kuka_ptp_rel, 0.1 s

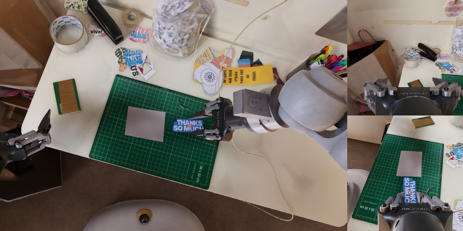R joints -13 36 -46 101 22 -32 -52, 410 -113 51, 3 49 -87, 100 -5 0, 31. L joints 94 -35 -23 -137 -64 31 -42, 431 231 157, 82 -9 -56, -13 -99 -3, 102. Camera 303 2 700, 20 -11 -97, -2 -99 11

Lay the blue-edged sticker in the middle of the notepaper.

R: PTP_REL {A1 -0.62, A2 1.01, A3 0.40, A4 0.23, A5 0.72, A6 -2.30, A7 1.99}
R: GRIP(20.1)
